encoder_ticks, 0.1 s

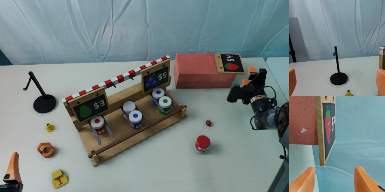R joints -26 130 -62 -22 -56 -77, 529 -475 122, 98 -13 -14, 13 -6 99, 50. L joints 0 0 0 5 4 2, 186 308 249, 100 5 2, 5 -99 -13, 100. Camera -13 -46 746, 59 -3 -80, -5 -100 0
1747,3530,1347,1801,1410,1171,50,2051,2052,2048,2103,2096,2068,100

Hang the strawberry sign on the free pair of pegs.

1744,3554,1340,1780,1375,1152,50,2051,2052,2048,2103,2096,2068,100
